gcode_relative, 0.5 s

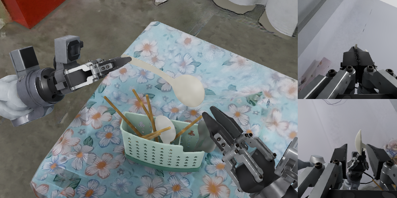R 454 -141 395, 28 91 32, 84 -7 -53, 30. L 495 41 365, 38 -76 53, -84 -4 54, 3. Camera 159 -217 868, 47 30 -83, 54 -84 0

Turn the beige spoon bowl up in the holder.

T1 G91 G1 X-0.6 Y0.3 Z-0.1 A-0.1 B-0.1 C-0.1 S28.6
T2 G91 G1 X-0.1 Y0.2 Z0.3 A0.0 B0.0 C0.0 S0.0
